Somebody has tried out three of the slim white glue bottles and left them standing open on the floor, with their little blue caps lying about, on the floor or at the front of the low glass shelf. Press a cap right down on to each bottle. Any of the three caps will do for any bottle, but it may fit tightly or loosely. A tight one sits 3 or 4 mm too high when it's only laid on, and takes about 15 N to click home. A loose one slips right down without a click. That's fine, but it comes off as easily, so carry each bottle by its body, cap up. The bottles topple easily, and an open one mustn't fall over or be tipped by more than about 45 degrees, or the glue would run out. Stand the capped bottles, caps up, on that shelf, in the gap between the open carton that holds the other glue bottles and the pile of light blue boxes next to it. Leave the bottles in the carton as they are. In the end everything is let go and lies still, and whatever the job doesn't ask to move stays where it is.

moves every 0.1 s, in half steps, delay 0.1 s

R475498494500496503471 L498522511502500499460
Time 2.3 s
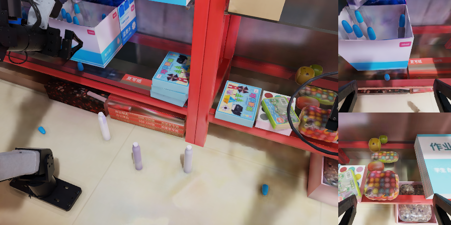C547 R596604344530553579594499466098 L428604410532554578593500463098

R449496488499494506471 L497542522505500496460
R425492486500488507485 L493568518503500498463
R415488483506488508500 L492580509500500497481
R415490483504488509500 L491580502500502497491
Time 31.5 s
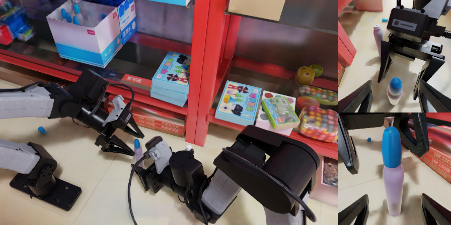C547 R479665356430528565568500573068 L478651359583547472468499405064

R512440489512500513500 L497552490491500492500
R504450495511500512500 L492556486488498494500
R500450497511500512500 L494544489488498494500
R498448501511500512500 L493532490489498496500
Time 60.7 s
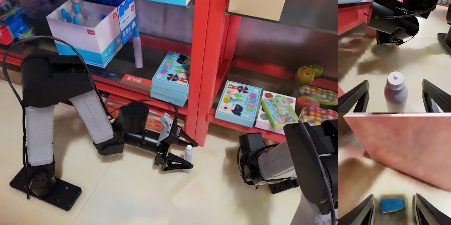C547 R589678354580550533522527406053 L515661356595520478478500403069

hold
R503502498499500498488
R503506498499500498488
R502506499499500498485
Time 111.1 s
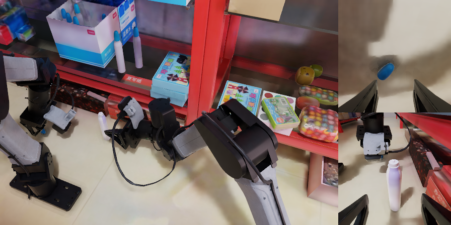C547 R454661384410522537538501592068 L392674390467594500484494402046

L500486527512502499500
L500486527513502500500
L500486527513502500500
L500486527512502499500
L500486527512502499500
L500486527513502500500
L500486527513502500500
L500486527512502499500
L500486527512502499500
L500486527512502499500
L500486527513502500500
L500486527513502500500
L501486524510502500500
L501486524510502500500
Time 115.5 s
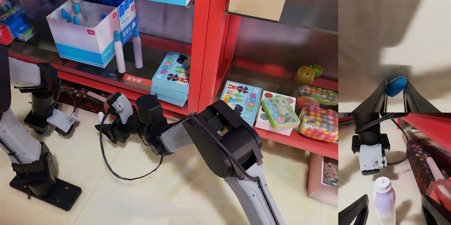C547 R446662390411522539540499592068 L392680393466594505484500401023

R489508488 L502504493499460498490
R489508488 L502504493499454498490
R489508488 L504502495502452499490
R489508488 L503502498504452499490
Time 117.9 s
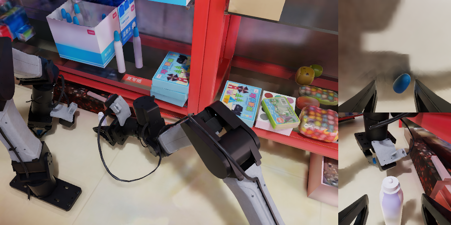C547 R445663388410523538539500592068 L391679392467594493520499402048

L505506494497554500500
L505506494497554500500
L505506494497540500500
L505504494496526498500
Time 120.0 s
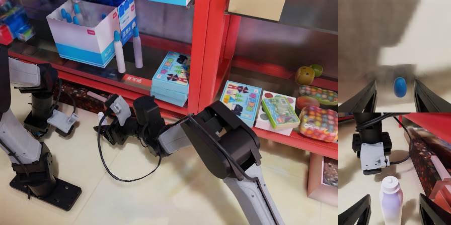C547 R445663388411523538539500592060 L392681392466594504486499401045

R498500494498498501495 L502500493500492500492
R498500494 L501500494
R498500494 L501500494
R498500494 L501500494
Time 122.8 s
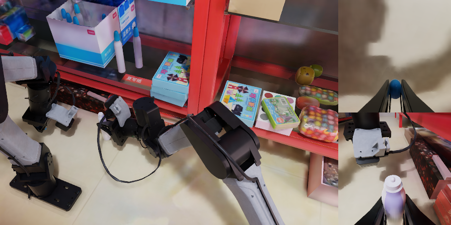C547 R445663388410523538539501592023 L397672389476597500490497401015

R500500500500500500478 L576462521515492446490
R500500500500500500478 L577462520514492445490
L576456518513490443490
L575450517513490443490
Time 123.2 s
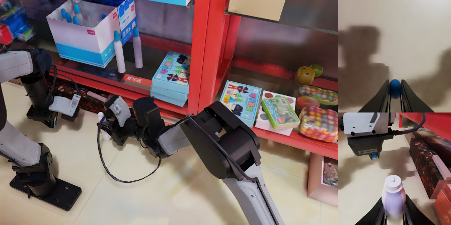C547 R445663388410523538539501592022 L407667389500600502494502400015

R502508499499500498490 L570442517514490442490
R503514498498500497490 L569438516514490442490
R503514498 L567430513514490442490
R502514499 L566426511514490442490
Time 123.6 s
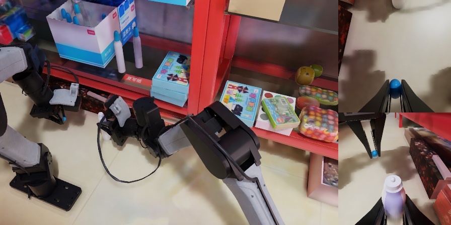C547 R445663388410523538539501592022 L417661388526597505501505400015

R502514499 L563424511514492442490
R502514499 L562424509513492443490
R502514499 L563426508511496442490
R502514499 L564428509513498440490
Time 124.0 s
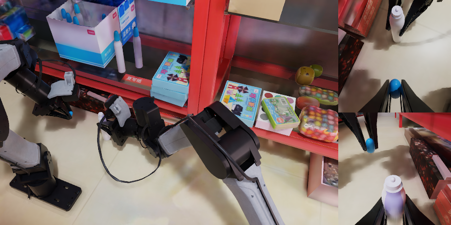C547 R445663388410523538539501592022 L425653386550587507508503400015

R502514499 L564432512513500440490
R502512499 L562434513514500442490
R502512499 L560440513511498442490
R502512499 L558444511509498441490
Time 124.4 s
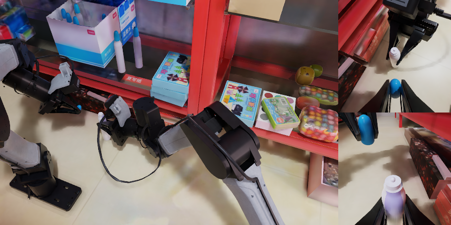C547 R445663388410523538539501592022 L434645385570571509510502401015

R502512499 L543460508505500454490
R502512499 L541472504502500456490
R502512499 L541478504502500456490
R502512499 L538480504502498459490
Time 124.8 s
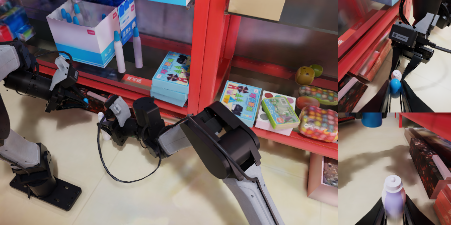C547 R445663388410523538539501592022 L440640386583555511512501401015

R502510499 L535486504501498464490
R502510499 L530492503498498471490
R502510499 L524496499496498475490
R502510499 L522498499496498478490
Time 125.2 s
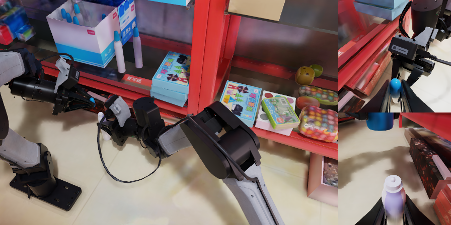C547 R445663388410523538539501592022 L444640387589543511512501401015

R502510499 L517498500497498482490
R502510499 L516498498496500485490
R502510499 L514500499498500487490
R502510499 L512498499499500488490
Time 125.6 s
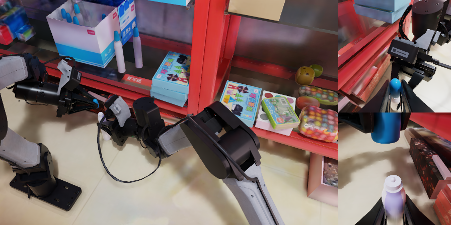C547 R445663388410523538539501592022 L446641387591539511512499401015

R502510499 L508496497497498490490
R502510499 L506494498498498491490
R502508499 L504494499501500492490
R502508499 L504494499501500492490
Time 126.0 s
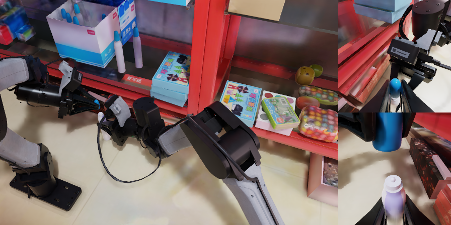C547 R445663388410523538539501592022 L447642387592538511513497401015

R502508499 L504494499502500493490
R502508499 L504494499502500493490
R502508499 L504494499502500493490
R502508499 L504494499502500493490
R502508499 L504494499502500493490
R502508499 L504494499502500493490
R502508499 L504494499502500493490
R502508499 L504494499502500493490
R502508499 L503494500
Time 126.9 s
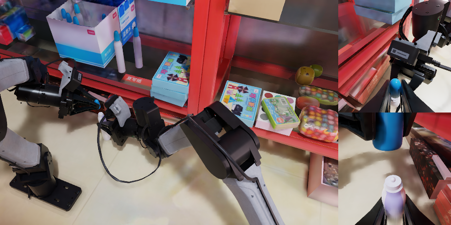C547 R445663388410523538539501592022 L447642387592537511513497401016

R502508499 L502496499
R502508499
R502508499
R502508499
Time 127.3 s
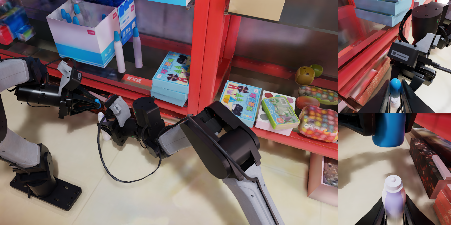C547 R445663388410523538539500592022 L447641387593535512513498401015

R502506499 L500500500
R502508499 L498500501500500503490
R502508499 L498504501
R502508499 L498506501
R502508499 L498512501
R502508499 L498518501
R502508499 L500524500
R502508499 L500528500
R502508499 L500526500
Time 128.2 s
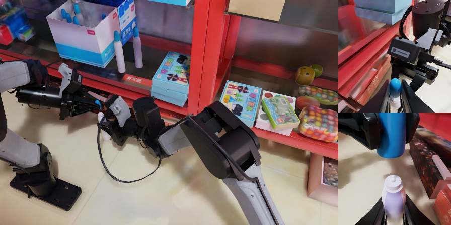C547 R445663388410523538539500592022 L448643387593535512513500401016

R502508499 L500526500
R502508499 L501524502
R502508499 L500526500
R502508499 L500526500494500502490
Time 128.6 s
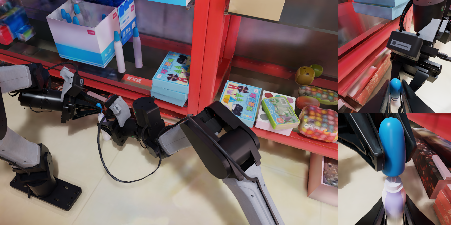C547 R445663388410523538539500592022 L448646387593535512513500401015

R502508499 L500522500
R502508499 L500516500
R502508499 L500510500
R502508499 L498508501
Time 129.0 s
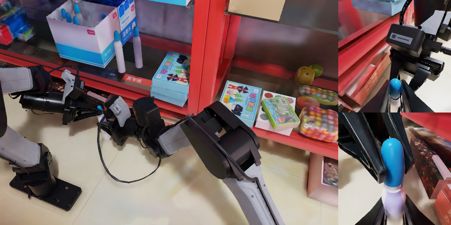C547 R445663388410523538539500592022 L448648387593535512513500401015

R502508499 L498508501
R502508499 L498508501
R502508499 L498508501
R502508499 L498508501
R502508499 L498508501
R502508499 L498508501
R502508499 L498508501
R502508499 L498506501
R502508499 L498506501
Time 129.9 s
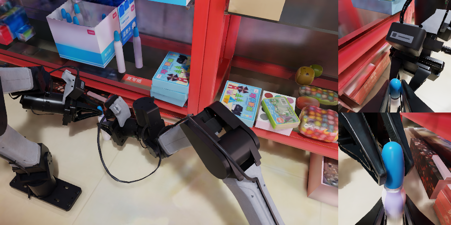C547 R445663388410523538539500592022 L448649387593535512513498401015

R502508499 L498504501
R502508499
R502508499
R502508499
R502508499
R502508499
R502508499
R502508499
R502508499
R502508499
R502508499
R502508499
R506532495494500495490 L496514498496500508490
R510558490487502490490 L492526493494500515490
R516580485484502485490 L495514494510506510490
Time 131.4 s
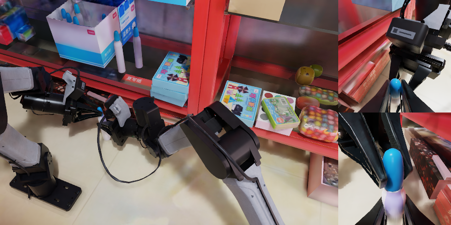C547 R445663388410523538539500592022 L448650387592537511513497401015

R521602482478502481490 L498508494524510509490
R519602478478502481490 L498508497538516511490
R518600474477500482490 L495508496545518514490
R514602469477498482490 L493506500552520513490
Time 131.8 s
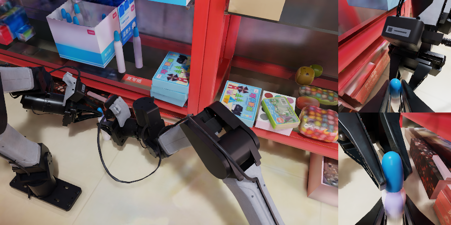C547 R445663388410523538539500592022 L448650387592537511509507401016

R511602464477494482490 L491506504558520514490
R509602458477492482490 L492502509546516511490
R506604455475492484490 L491498512536510508490
R506602455477492482490 L492496516512500503490
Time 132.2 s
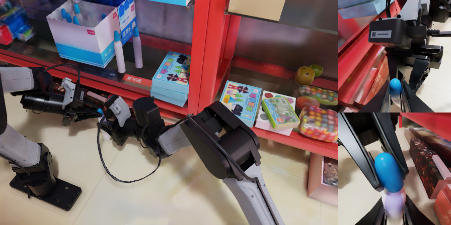C547 R445663388410523538539500592022 L448650386592537510500526404015

R505602454475490484490 L492494519493490500490
R505602454477490482490 L492496519478484501490
R505602454477490482490 L490500517468482501490
R508600461478494484490 L488512511465482506490
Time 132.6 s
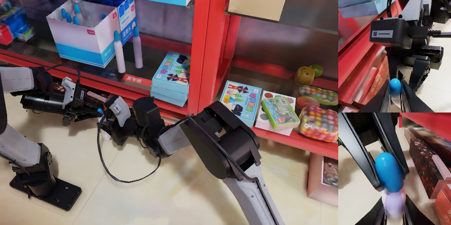C547 R445663388410523538539501592022 L448650386592537510502521402015

R510598467478496484490 L488524504463482510490
R509570478486498488490 L485532496466486515490
R507542492492500493490 L483542490471490522490
R506532498494502495490 L482546489478492524490
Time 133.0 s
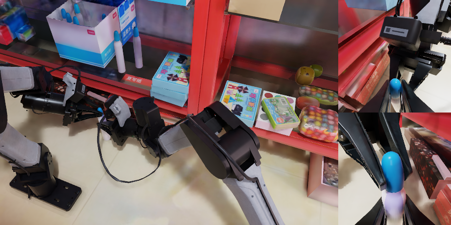C547 R445663388410523538539500592022 L448650387592537510509506401015

R504520499496502498490 L477560482476494531490
R502504499500500500490 L474572475472494536490
R502504499 L462598466470498550490
R502508499 L449624455465500564490
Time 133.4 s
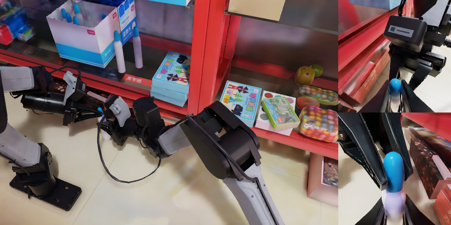C547 R445663388410523538539500592022 L448650387592538511511500401015

R502508499 L449620455468500564490
R502508499 L451618454471502564490
R502508499 L461598464477500552490
R502508499 L470578473482500539490
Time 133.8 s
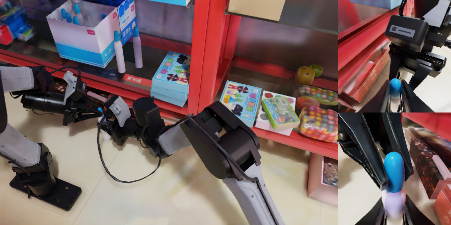C547 R445663388410523538539500592022 L448650387592538511512499401016

R502508499 L477562480487500530490
R502508499 L482548483490500523490
R502508499 L488538487492500516490
R502508499 L490528490494498512490
R502508499 L494522492496498508490
R502508499 L494518492495498506490
R502508499 L497514492495500504490
R502508499 L498508494496500501490
R502508499 L500504497498498497490
R502508499 L502498499499498496490
R502508499 L500498497
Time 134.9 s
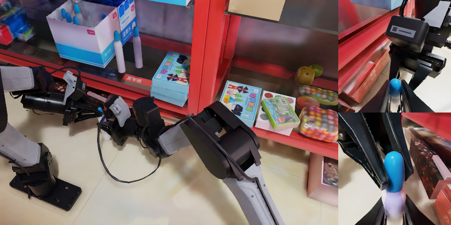C547 R445663388410523538539500592022 L448650387592537511512498401016

R502508499
R502508499
R502508499
R502508499
R502508499
R502508499
R502508499
R502508499
R502508499
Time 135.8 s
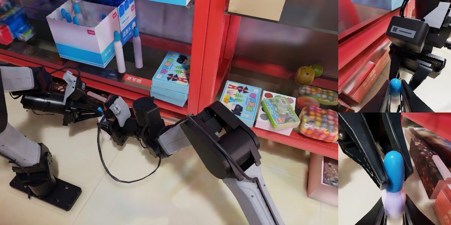C547 R445663388410523538539500592022 L448650387592537511512498401015

R502508499
R502508499
R502508499
R502508499 L501496502502500499535
R502508499 L501494504504500499535
R497478502504500505527 L502492506504500499523
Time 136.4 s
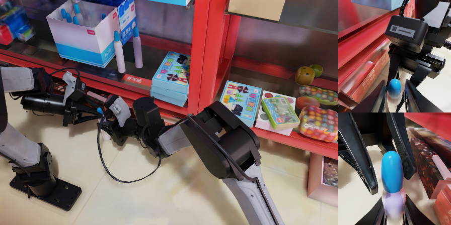C547 R445663388410523538539500592022 L448650387593536511513497401037

R494448505510498510527 L500490507
R490426507515498514522 L501490504
R488408511518498517500 L501490504
R488406511518498517500 L501490504
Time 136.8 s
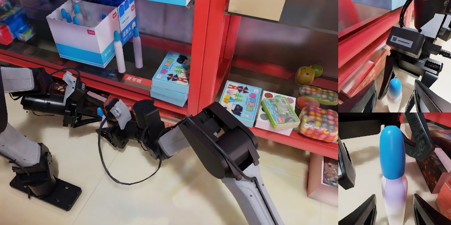C547 R445667387411525538539501592048 L448650387593536511513497401049

R504400505518498517520 L502490506
R517396500518498517520 L502490506
R536390491516498515510 L501502504504502499520
R544364492520498517500 L504514505504502499520
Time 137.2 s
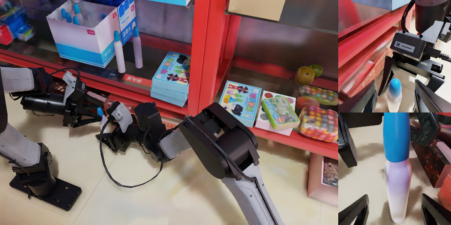C547 R447670385411528537539503592068 L448650387593536511513497401054

R528346504526498521500 L502512503504502499510
R512348516528498524500 L501506502
R508366511526498521500 L502516503
R512380506522496519500 L505530504
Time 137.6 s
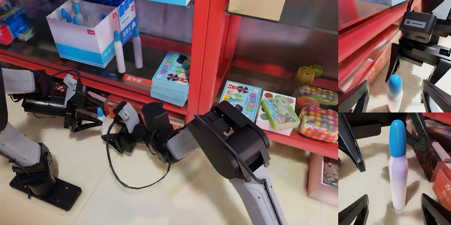C547 R451666383411527537539503592068 L448653387592536512513498401069

R515376506523498518500 L506536501500502497500
R511368512524498519500 L504530499
R507368512526498521500 L506518501
R504372512526498521500 L505512504
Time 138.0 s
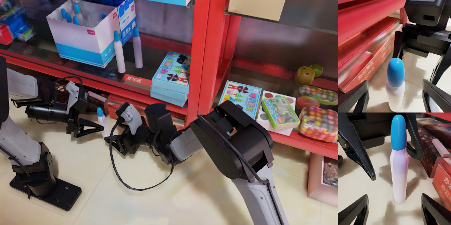C547 R454667382411528536539504592068 L448659387592536512514499401069

R504378512524498519500 L505510504
R504378512523498518500 L506512501
R504376515524498519500 L507512500498502497500
R504376515524498519500 L507512500
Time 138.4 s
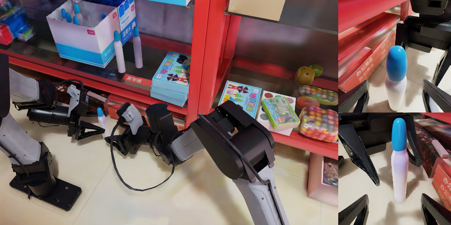C547 R454666381411527536538504592068 L448662387592536513514499401069

R505380514523498518500 L506508501
R502380513524498519500 L506502501
R501378514524498519500 L505498504
R500378513524498519500 L505496504
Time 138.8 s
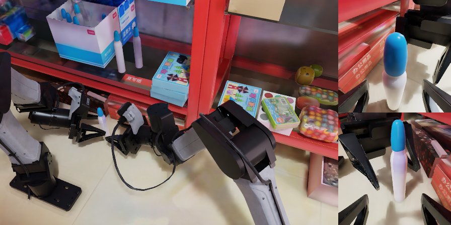C547 R455666381411527536538504592068 L448664387592536512514497401069

R501380514524498519500 L505496504
R501378514524498519500 L505496504
R501378514524498519500 L505496504
R501380514524498519500 L505494504
R499378516524500519500 L505494504
R499380516523500518500 L505494504
R499380516523498518500 L505494504
R499378516524498519500 L505494504
R499378516524500519500 L504494505
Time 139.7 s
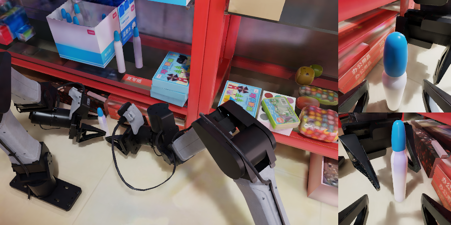C547 R455666381411527536538504592068 L448664387592536512514497401069

R499380516523500518500 L502494503
R499380516523500518500 L502494506
R499378516524500519500 L501494504
R499378516524500519500 L501494504
R499380516523500518500 L502494506
R499380516523500518500 L502494506
R499380516524500519500 L502494506
R499380516524500519500 L501494504
R499380516523500518500 L501494504
R499380516523500518500 L501492504
R501380514523500518500 L502492506
R499380516523500518500 L502492506
R499380516523500518500 L502492506
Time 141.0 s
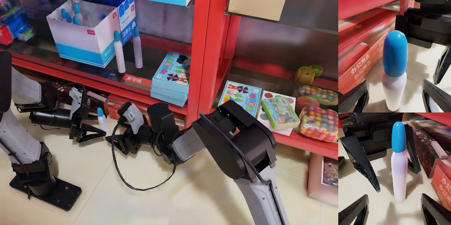C547 R455665381411527536538504592068 L448664387593536511514496401069

R499382516523500518500 L501492504
R499382516523500518500 L501492504
R499382516523500518500 L502492506505502496461
R499382516523500518500 L502492506505502496461
R499382516523500518500 L502492506503502498481
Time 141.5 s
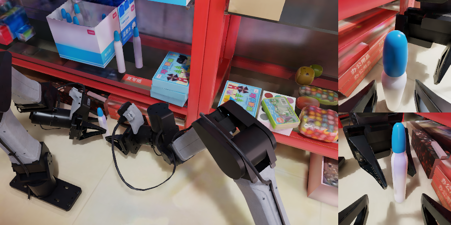C547 R455665381410526536538503592068 L448664387593536511514496401040

R501392514522500516500 L502492506
R500416510517498512500 L502492506505502496500
R499448506510498507500 L502490506505502496500
R495466504508498504500 L502490506505502496492
